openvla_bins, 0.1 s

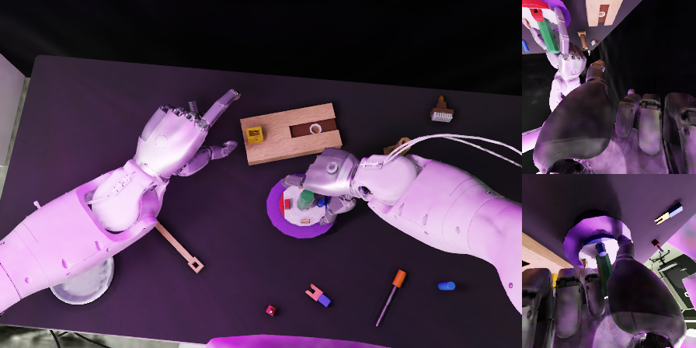R 102 52 906, -13 37 92, 68 71 -19, 87, tips -61 -47 200, -60 -154 199, -24 -78 97, -4 -79 90, 16 -86 80. L -57 -91 776, 60 -38 70, 8 -85 -53, 79, tips -55 57 197, -55 150 197, -24 82 99, -5 83 92, 16 87 82. Camera 953, 0 -26 -97

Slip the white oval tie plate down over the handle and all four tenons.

128 128 128 128 128 128 132 128 128 128 128 128 128 128 128 128 128 128 128 128 128 128 128 128 128 128 128 128 211 128 128 128 128 128 128 128 128 128 128 128 128 128 128 128
